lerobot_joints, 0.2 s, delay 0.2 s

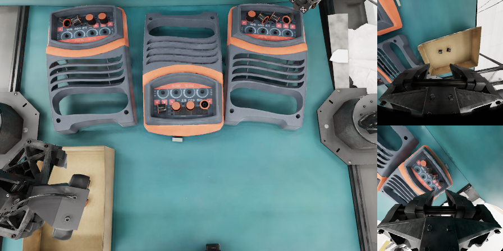R joints -58 -9 27 2 64 -15, 271 -288 158, 11 10 -99, 73 -68 1, 31. L joints -33 -17 31 1 75 -17, -137 242 166, 1 -2 -100, -96 26 -1, 58. Camera -128 -12 675, 20 -2 -98, -2 -100 1
{"right_j1.pos": -58.3, "right_j2.pos": -9.2, "right_j3.pos": 26.5, "right_j4.pos": 1.7, "right_j5.pos": 64.3, "right_j6.pos": -15.1, "right_grip.pos": 48, "left_j1.pos": -32.6, "left_j2.pos": -16.9, "left_j3.pos": 31.0, "left_j4.pos": 1.0, "left_j5.pos": 75.1, "left_j6.pos": -17.1, "left_grip.pos": 92}

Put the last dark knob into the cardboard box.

{"right_j1.pos": -58.3, "right_j2.pos": -9.2, "right_j3.pos": 26.5, "right_j4.pos": 1.7, "right_j5.pos": 64.3, "right_j6.pos": -15.1, "right_grip.pos": 49, "left_j1.pos": -32.6, "left_j2.pos": -17.7, "left_j3.pos": 27.8, "left_j4.pos": 0.8, "left_j5.pos": 78.1, "left_j6.pos": -16.6, "left_grip.pos": 100}
